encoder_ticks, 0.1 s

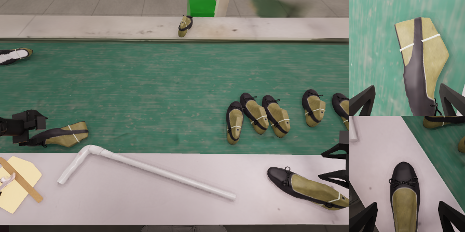R joints -48 -111 76 133 -53 -26 33, 314 -378 183, 22 43 -88, 84 -54 -5, 73. L joints 50 92 -81 -95 16 -4 33, 493 564 80, 45 -26 -86, -89 -15 -42, 76. Torso joints -341. Base. Head 0 57. Camera 161 62 674, 55 -1 -84, 0 -100 1
1505,782,2915,3557,1450,1757,2419,73,2621,3096,1129,964,2229,2000,2425,76,-341,0,0,2048,2048,2697

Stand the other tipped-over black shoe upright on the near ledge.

1505,782,2915,3557,1450,1757,2419,74,2616,3100,1122,961,2216,1974,2402,77,-341,0,0,2048,2048,2697
